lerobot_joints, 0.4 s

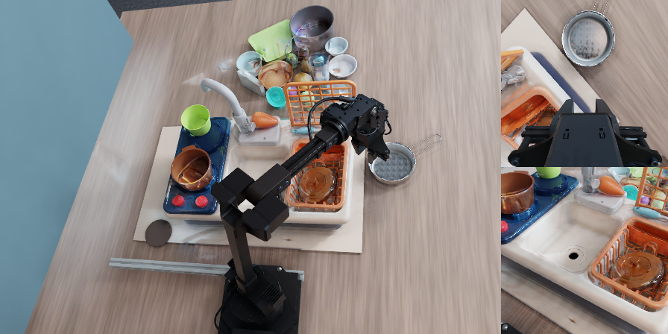R joints -37 10 4 1 74 3, 272 -207 162, 4 2 -100, -64 -76 -4, 26. Camera -206 -242 976, 47 27 -84, 12 -96 -25
{"j1.pos": -37.3, "j2.pos": 9.8, "j3.pos": 3.6, "j4.pos": 0.7, "j5.pos": 74.0, "j6.pos": 2.6, "grip.pos": 46}

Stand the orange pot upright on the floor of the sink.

{"j1.pos": -27.6, "j2.pos": -0.5, "j3.pos": 14.5, "j4.pos": -1.3, "j5.pos": 73.7, "j6.pos": 10.5, "grip.pos": 47}
